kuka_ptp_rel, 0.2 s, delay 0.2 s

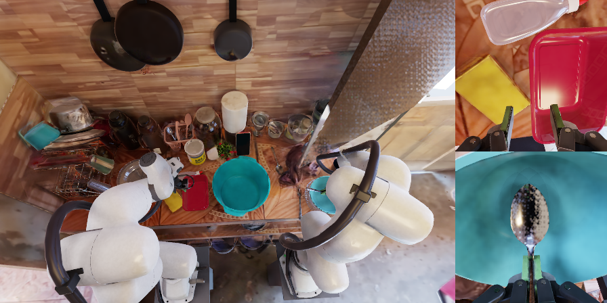R joints -87 -3 46 -157 37 135 31, 289 -444 75, 9 42 -90, -98 18 -1, 8. L joints -8 -19 12 -168 -9 149 10, 331 272 109, 1 -14 -99, 4 -99 14, 48. Camera -91 28 1210, 49 0 -87, -5 -100 -2

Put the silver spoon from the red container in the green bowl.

R: PTP_REL {A1 -0.20, A2 0.08, A3 0.23, A4 -0.03, A5 0.00, A6 0.09, A7 -0.01}
R: GRIP(0.0)
L: GRIP(48.1)
